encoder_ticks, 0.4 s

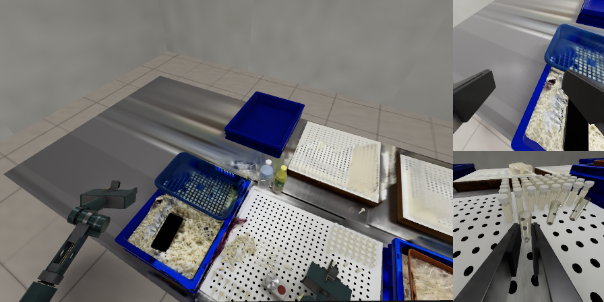R joints -106 84 63 -64 -87 59 127, 367 -429 28, 69 -59 -42, -65 -76 0, 11. L joints -79 -89 104 -104 15 47 -17, 596 408 230, 73 1 -68, -2 -100 -4, 80. Torso joints 380. Base. Camera 106 0 971, 69 -1 -72, -1 -100 0
838,3007,2762,1319,1059,2724,3492,11,1147,1040,3229,870,2224,2585,1857,80,380,0,0,2048

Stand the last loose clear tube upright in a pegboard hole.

847,3011,2760,1342,1051,2724,3507,6,1147,1040,3229,870,2224,2585,1857,80,380,0,0,2048
